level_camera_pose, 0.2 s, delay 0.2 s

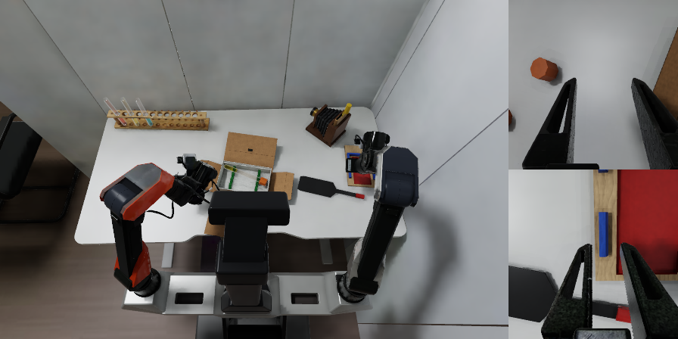R 364 916 503, 3 90 42, 100 0 -7, 19. L -266 901 463, -41 62 67, 91 36 21, 41. Camera 986, -1 88 48, 100 1 0
R591729376503590542600500493019 L434725366459562567591536521041

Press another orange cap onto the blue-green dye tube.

R591729376503590543600500493020 L414735363446554565579507560048
